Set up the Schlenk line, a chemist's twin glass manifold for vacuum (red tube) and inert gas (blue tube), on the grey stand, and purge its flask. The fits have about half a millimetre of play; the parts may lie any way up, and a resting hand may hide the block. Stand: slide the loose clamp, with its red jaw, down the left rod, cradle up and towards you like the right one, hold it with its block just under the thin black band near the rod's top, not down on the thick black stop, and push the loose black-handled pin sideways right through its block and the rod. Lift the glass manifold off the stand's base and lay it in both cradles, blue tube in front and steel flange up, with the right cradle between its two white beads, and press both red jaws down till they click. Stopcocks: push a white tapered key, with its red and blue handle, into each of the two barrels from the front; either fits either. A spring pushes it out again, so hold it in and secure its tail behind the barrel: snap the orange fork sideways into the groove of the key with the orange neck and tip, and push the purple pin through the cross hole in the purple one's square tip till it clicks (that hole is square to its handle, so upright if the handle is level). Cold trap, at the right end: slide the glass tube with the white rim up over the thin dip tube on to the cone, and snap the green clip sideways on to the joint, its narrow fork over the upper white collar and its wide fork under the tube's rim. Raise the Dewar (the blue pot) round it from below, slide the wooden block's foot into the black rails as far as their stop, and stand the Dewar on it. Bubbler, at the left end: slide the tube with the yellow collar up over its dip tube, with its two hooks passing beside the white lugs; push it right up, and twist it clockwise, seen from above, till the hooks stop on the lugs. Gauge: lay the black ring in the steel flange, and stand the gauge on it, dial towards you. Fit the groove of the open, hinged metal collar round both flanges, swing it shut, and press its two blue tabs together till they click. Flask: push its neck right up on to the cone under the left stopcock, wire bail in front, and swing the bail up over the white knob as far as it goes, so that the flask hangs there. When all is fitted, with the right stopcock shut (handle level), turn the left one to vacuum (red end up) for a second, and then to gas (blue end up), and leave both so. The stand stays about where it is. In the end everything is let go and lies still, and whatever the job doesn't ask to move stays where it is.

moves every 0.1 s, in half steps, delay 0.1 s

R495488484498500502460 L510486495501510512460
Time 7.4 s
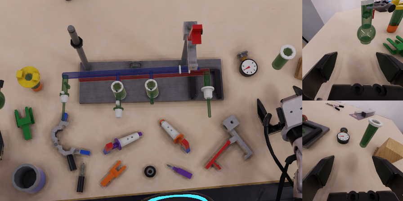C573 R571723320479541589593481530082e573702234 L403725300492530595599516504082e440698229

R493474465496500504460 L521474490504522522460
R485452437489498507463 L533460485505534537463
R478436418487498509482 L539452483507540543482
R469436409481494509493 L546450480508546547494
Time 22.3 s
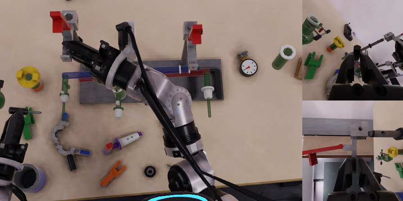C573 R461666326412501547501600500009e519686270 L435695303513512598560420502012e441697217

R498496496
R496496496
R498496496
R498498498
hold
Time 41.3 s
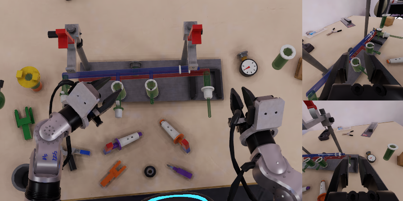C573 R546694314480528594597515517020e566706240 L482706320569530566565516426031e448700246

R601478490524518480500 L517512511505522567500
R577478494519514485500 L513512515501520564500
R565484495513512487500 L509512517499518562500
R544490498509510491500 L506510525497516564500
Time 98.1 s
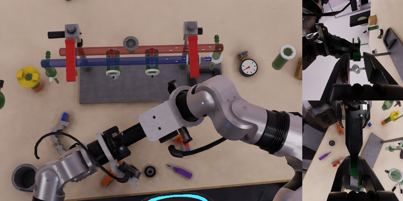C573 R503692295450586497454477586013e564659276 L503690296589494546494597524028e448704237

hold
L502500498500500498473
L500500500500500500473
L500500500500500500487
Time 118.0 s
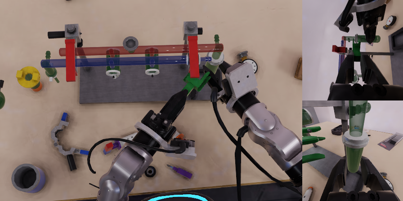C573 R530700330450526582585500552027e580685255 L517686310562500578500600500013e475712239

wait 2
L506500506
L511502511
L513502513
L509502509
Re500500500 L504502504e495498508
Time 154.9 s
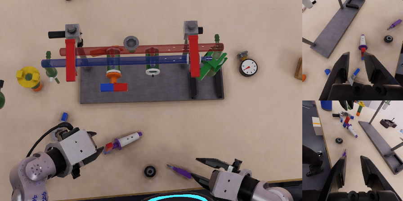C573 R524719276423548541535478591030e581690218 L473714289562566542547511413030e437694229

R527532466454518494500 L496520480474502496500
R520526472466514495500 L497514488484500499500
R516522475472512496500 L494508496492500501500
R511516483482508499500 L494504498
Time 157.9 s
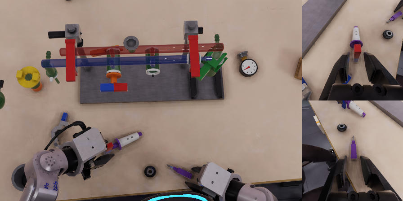C573 R521731274429561535544500590030e579694222 L477726289564570533546500411030e439697232

R496500500 L504500502
R496500500 L504500500
hold
hold
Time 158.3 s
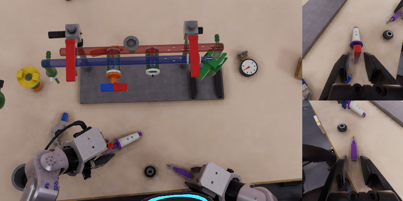C573 R521731274429561535544500590030e580694222 L477726289564570533546500411030e439697232

L504502500
L504502500502502500500
hold
hold
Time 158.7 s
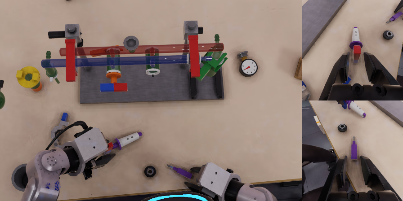C573 R520731274428560535544500590030e579694222 L478726289564569533545501411030e439697232

hold
hold
R500500500500502498470 L500500500500500500470
R500500500500502498470 L500500500500500500470
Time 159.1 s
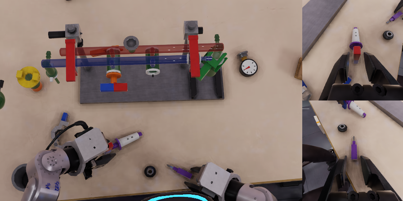C573 R521731274429561536545500589016e579694222 L478726289564569533545501411016e439697232

R498500498500500500485 L500500500500500500485
R500500498500500500490 L500500500500500500490
R500500500500500500490 L500500500500500500490
R500500500500500500490 L500500500500500500490
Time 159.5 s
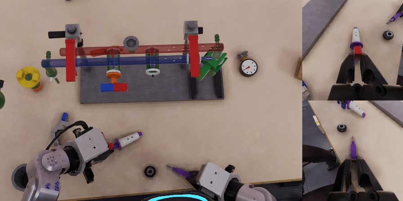C573 R520731274429561536545500589011e579694222 L478726289564569533545501411011e439697232

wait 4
R500484500 L500484500
R500468500 L500468500
R498446500 L500446500
R498436500 L500434498
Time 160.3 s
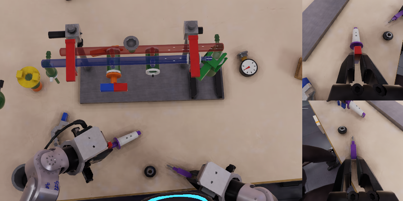C573 R520727274429561535545500589011e580693223 L478722290563570534546502411011e439696233

R500454500 L502452498
R500478500 L502476498
R502496500 L500494498
L500496500
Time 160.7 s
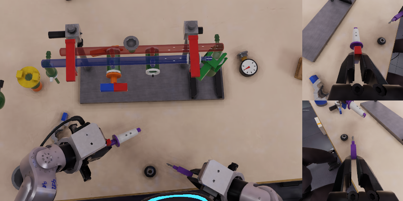C573 R520721274429561535545500590011e581693224 L478717290563570534546502411011e437694235

hold
hold
hold
hold
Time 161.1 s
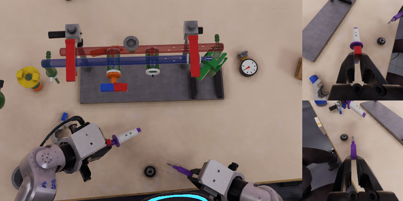C573 R520721274429561535545500590011e581693224 L478716290563570534546502411011e438695235

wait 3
L508500503505490490490
L518500505510478481490
L525500508513466469490
L525498512515462465490
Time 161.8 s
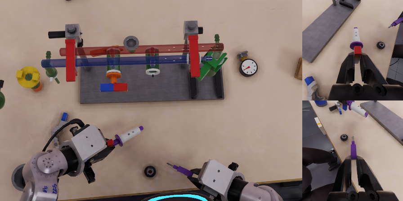C573 R520721274429561535545500590011e581693224 L480716290566563541553500415011e441698232

L521498510513458461490
L517496509515456459490
L516494505512456455490
L516492503512456455490
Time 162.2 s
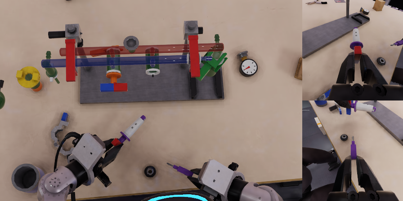C573 R520721274429561535545500590011e581693224 L484717291565543563573489432011e453707221

L516490499508460452490
L516488497504462450490
L514488497500466450490
Re500500500 L514492497501480466490e536496477
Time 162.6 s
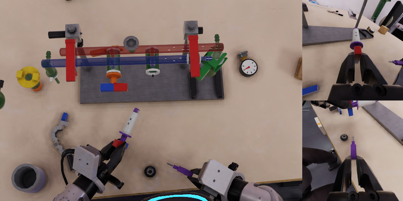C573 R520721274429561535545500590011e581693224 L485716291553522582582464456011e467710212

Re500500500 L512494497501494484490e501494486
Re500500500 L514494497502504494490e483496493
L518492495498492476490
Re500500500 L519494493498492476490e515494485
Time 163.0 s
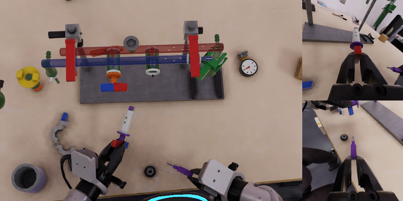C573 R520721274429561535545500590011e581693224 L485716291550518585582460460011e469709210

Re500500500 L516494495499496484490e505494486
Re500500500 L516496497500504494490e485496493
L521492494496492474490
Re500500500 L521492494496492474490e515494487
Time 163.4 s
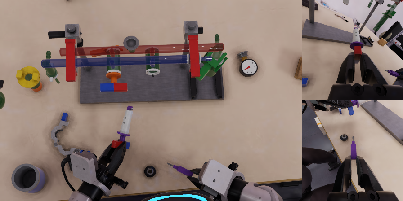C573 R520721274429561535545500590011e581693224 L485716291547515587580452465011e470708208

Re500500500 L516490495500496480490e503496488
Re500500500 L516492497501504492490e484496495
L518490495496492472490
Re500500500 L519492493496492474490e515494487
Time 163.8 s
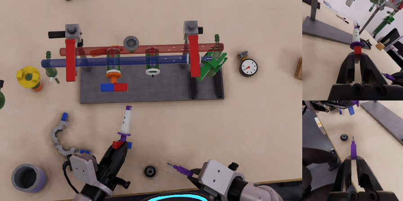C573 R520721274429561535545500590011e581693224 L486715291545512589577444469011e470708207

Re500500500 L516492495498496480490e503494488
Re500500500 L516494495501502492490e482496495
L520486496494496471490
Re500500500 L520486496494496471490e511496493
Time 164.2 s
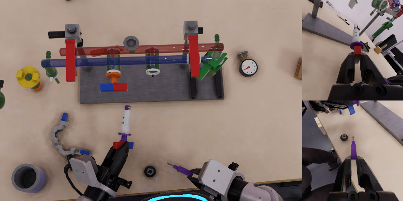C573 R520721274429561535545500590011e581693224 L487714291542510590573437473011e470707205

Re500500500 L518490495496498480490e502496494
L521484494492496469490
Re500500500 L518486495494494471490e511496491
Re500500500 L518488495496498480490e502496494
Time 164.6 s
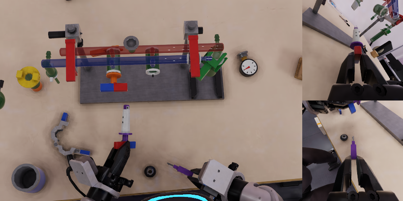C573 R520721274429561535545500590011e581693224 L487713291539508592565427479011e471707205

L524476498492500469490
Re500500500 L522478498492500469490e504500498
L528466498490498455490
Re500500500 L524476498492500469490e506500498
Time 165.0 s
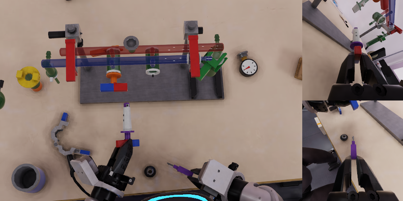C573 R520721274429561535545500590011e581693224 L489710291537507593555418484011e472707205

Re500500500 L522480496498502478490e498498498
L528468500494504471490
Re500500500 L524472502494502471490e500504506
L534454505491506459490
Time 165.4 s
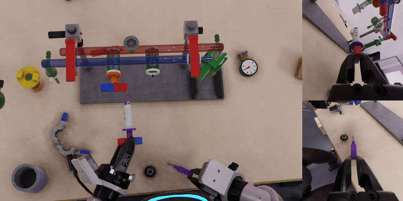C573 R520721274429561535545500590011e581693224 L491705292537504593541409488011e471707206

Re500500500 L528470500492506471490e499504508
L541440509491510459490
Re500500500 L536456505492508469490e504510522
Re500500500 L528466500498508478490e497504514
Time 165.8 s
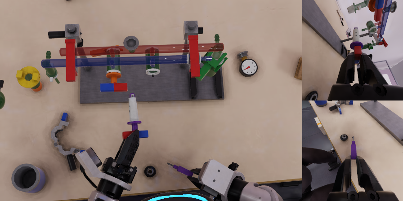C573 R520721274429561535545500590011e581693224 L494700294539502592527404491011e471709209

L536456505492510471490
Re500500500 L532456507494508473490e506510529
L536450507494510471490
Re500500500 L526478498495508484490e499504516
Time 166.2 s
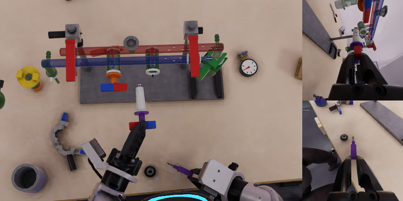C573 R520721274429561535545500590011e581693224 L497693297541499591514401493011e472711215

L532464505498510480490
Re500500500 L526476500497508486490e503504518
L526472500497508486490
Re500500500 L520486496497506492490e499502508
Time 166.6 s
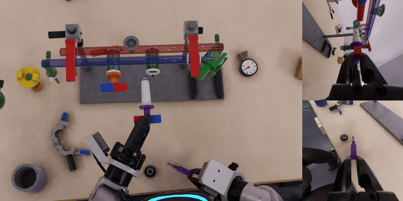C573 R520721274429561535545500590011e581693224 L500688298543498590507400494011e472712220

L522480498499506490490
L520486496499506492490
L518490495499506492490
L515494493500506494490
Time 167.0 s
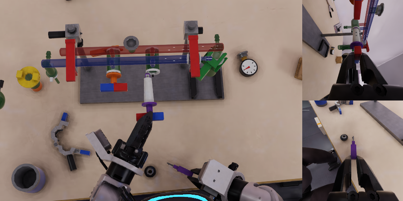C573 R520721274429561535545500590011e581693224 L501686299544497590504400495011e471712222

L515494493500506496490
L515496493500504496490
L515496493500504496490
L511498493
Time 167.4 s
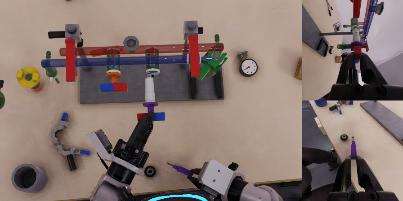C573 R520721274429561535545500590011e581693224 L502686299545497589502400495011e472712222

L506496496
L502498498
hold
hold
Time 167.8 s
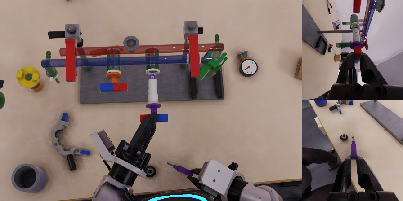C573 R520721274429561535545500590011e581693224 L503685298546496589501400495011e472712222

hold
hold
L502500504496500500490
L501500508494500500490
L502502506
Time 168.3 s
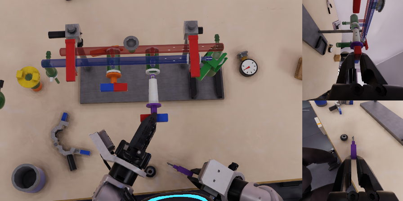C573 R520721274429561535545500590011e581693224 L503685299546497589501400496011e472712222

L500504504
L500504502
L500504502
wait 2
L499502512
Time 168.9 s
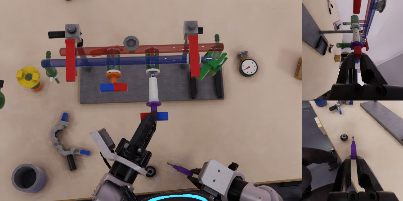C573 R520721274429561535545500590011e581693224 L503685299545498589502400497011e472713224

L498500524
L498500530
L497504532
L497504532
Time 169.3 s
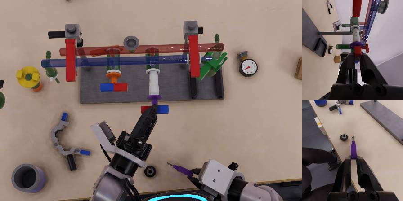C573 R520721274429561535545500590011e581693224 L503685304546498589501400497011e472713228

L497502532
L497500532
L495500532
L496502530
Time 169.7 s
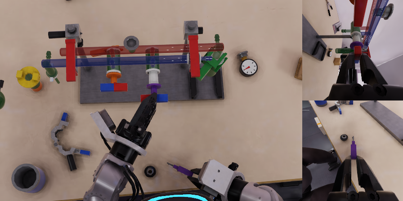C573 R520721274429561535545500590011e581693224 L503685309545498589501400498011e472713233

L496500526e513498519
L496500522e515498517
L497500514
L497500512
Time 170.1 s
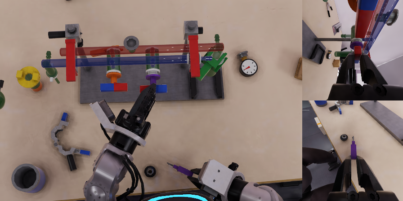C573 R520721274429561535545500590011e581693224 L502685313545498589500400498011e474712236

L497498514
L497498518
L497498518
L497500512e509498509
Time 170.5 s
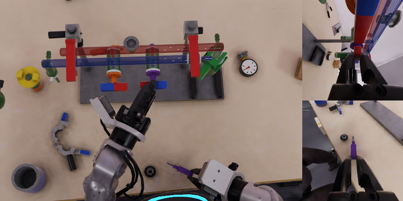C573 R520721274429561535545500590011e581693224 L502685315546498589501400497011e474712238

L497500508e510498505
L498500504
hold
hold
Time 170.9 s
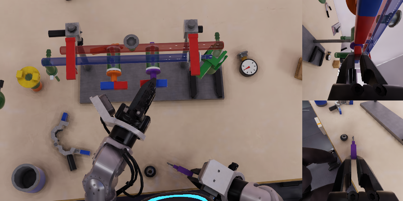C573 R520721274429561535545500590011e581692223 L502685315546498589500400497011e475712239

hold
hold
L500500504
L500500504
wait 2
L500500504
L500500504
R506484502513494507490 L500500504
R510468505527488512490 L500500504
R517448513547480518490 L498500504
R517436519557474521490 L498500504
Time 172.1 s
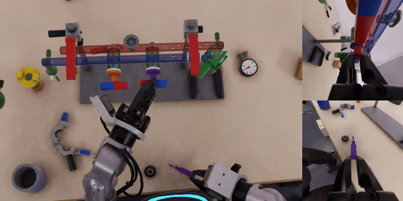C573 R521718273424554537541495591011e581690220 L502685315546498589501400497011e475712239

R519428520565470519490
R519424520567468515490
R519424518569468510490 L500500504
R519428520568468505490 L500500504
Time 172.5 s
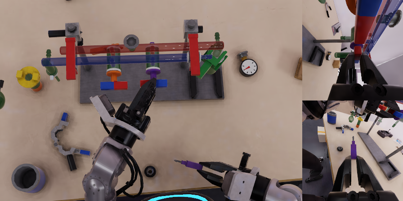C573 R525705277411528537525461589011e581690218 L502685315546498589501400497011e475712239

R514430521568470497490 L500500504
R512432523569472493490 L500500504
R508434525567474485490 L498500504
R506436527566476479490 L498500504
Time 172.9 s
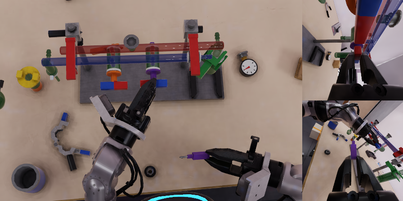C573 R526694281406517530510431571011e581692225 L502685315546498589501400497011e475712239

R502440530563480471490 L500500504
R499442536561486467490 L500500504
R497448538557492462490 L500500504
R495452540553496462490 L498500504
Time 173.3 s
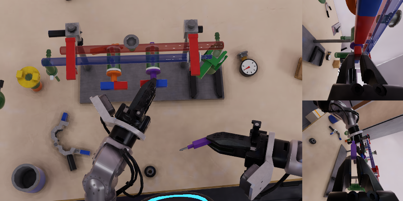C573 R525683286406523524488409539011e583689238 L502685315546498589501400497011e475712239

R489454543550500458490 L498500504
R484456549550502452490 L500500504
R480460553546508448490 L500500504
R478464554542510445490 L500500504
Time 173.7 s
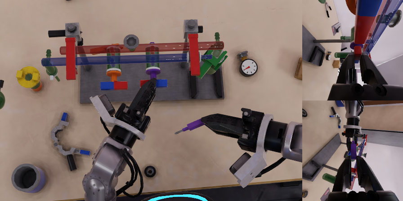C573 R521672294415541534457410502011e583679252 L502685315546498589501400497011e475712239

R475470558539516443490 L498500504
R473472560537518443490 L498500504
R471480564533524440490 L500500504
R471482566531526440490
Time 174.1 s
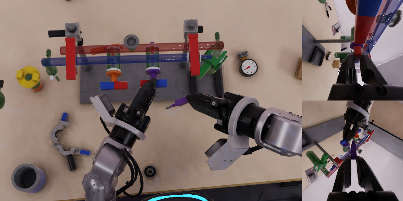C573 R515665303435556552428432483011e577666265 L502685315546498589501400497011e475712239

R472486568527528442490
R474486568525528444490 L498500504
R470484570527530442490e413424537 L498500504
R468478572529532440490e404418524 L500500504
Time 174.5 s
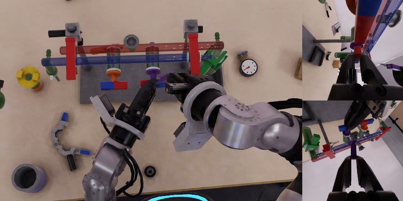C573 R508662311460563566410461483011e565657275 L502685315546498589501400497011e475712239

R475484564524530448490 L500500504
R482490555517524459490 L500500504
R495484542514520473490 L498500504
R495478532514514481490e463462489 L498500504
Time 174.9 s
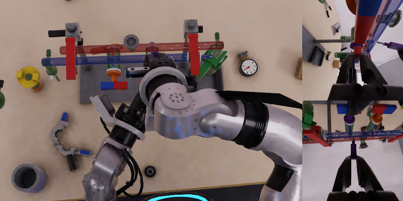C573 R502661320488562577401492491011e550647278 L502685315546498589500400497011e475712239

R500484522509510491490e481470488
R499488510504506498490
R500490504
R496484502
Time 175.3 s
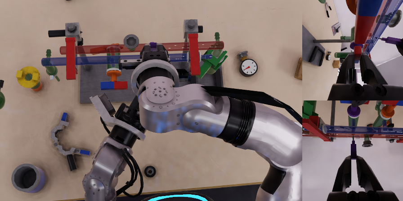C573 R502661323496560580400500495011e546643277 L502685315546498589500400497011e475712239

R496482502
R496482502
R498486500
R498490500
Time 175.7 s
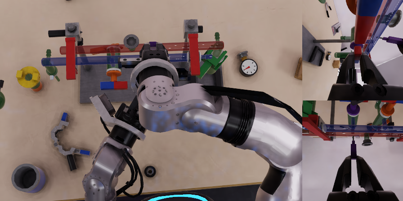C573 R502660323496560580400499496011e546643277 L502685315546498589500400497011e475712239

R498492500
R500494500
hold
hold
